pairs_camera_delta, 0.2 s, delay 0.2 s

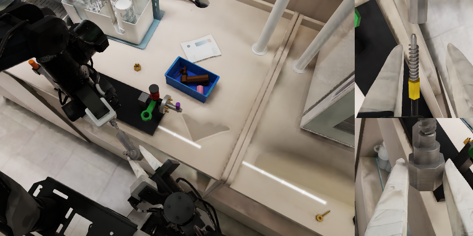R -101 93 600, -63 -64 44, 67 -74 -12, 28. L -170 1 567, 23 56 79, -75 62 -22, 39. Camera 695, 0 -39 -92

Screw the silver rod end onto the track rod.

R: position x=+0 y=-9 z=+3 rotation rx=-0.1 ry=+0.2 rz=-0.1 grip=-28 | L: grip=+1
